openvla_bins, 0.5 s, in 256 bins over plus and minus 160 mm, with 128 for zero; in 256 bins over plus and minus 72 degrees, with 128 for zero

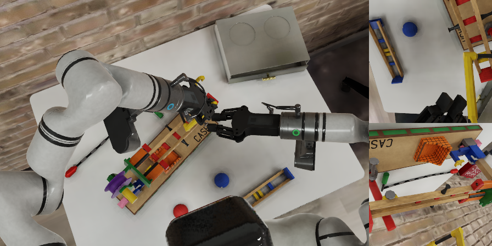R 67 -1 765, -94 -4 35, -28 69 -66, 26. L 54 -37 724, 55 5 83, -38 -87 31, 6. Camera 990, 0 -27 -96

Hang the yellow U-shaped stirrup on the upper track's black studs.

98 126 137 128 129 127 111 128 128 128 128 128 128 0
